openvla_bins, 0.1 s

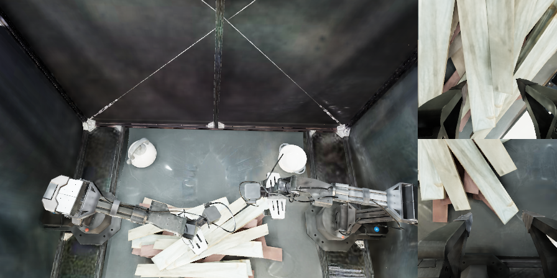R 191 221 1044, -27 41 87, -2 -91 42, 62. L -49 342 1042, 16 44 88, 56 70 -45, 63. Camera 1251, 0 -41 -91

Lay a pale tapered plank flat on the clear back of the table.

130 128 128 128 128 128 253 129 130 128 127 127 127 255
